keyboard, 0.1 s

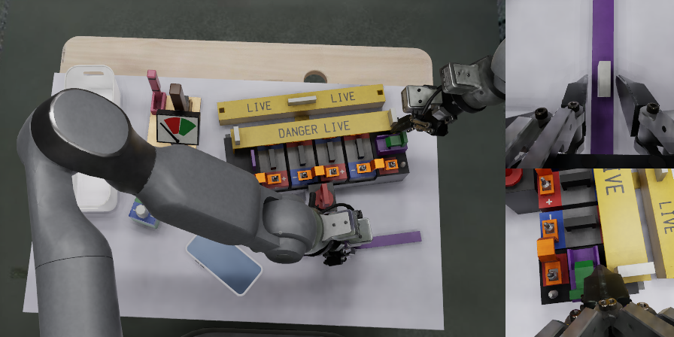R 262 1116 375, -47 88 -6, -12 0 99, 0. L 190 1207 180, 49 87 6, 13 0 -99, 25. Camera 1230, 0 97 26, 100 0 0

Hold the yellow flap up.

L> r8
